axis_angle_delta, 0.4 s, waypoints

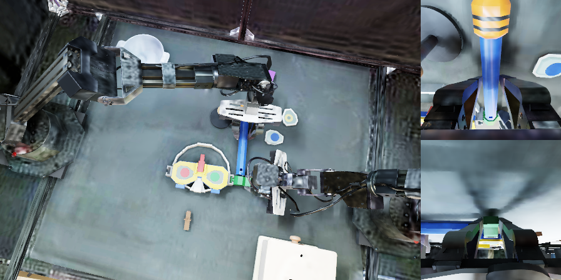R 1 -97 20, -6 72 -70, -100 -9 -1, 21. L 121 -60 23, -27 -2 -96, 10 -100 -1, 21. Camera -101 -10 727, 26 5 -96, 21 -98 1

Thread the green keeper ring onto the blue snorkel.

right position: -0.1 0.1 0.2; rotation: -0.61 0.11 -0.78 0.2; gripper: 0.0
left position: -0.8 -0.2 -0.2; rotation: -0.48 0.69 -0.54 0.7; gripper: 0.0
